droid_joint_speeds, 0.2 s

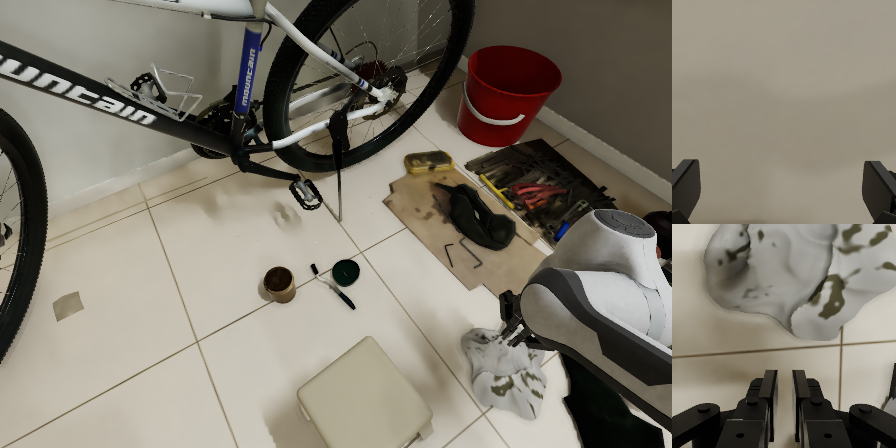R joints -14 -36 -28 -162 -14 118 17, 228 -485 207, -9 15 -98, -100 0 9, 9. L joints 0 -40 0 -154 0 113 46, 330 306 303, -1 0 -100, -100 0 1, 85. Camera 207 -72 903, 50 -28 -82, -48 -87 0

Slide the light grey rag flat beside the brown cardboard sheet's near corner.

[-0.01, 0.43, -0.24, -0.06, -0.03, 0.41, -0.21, 0.89, 0.00, 0.00, 0.00, 0.00, 0.00, 0.00, 0.00, 0.00]
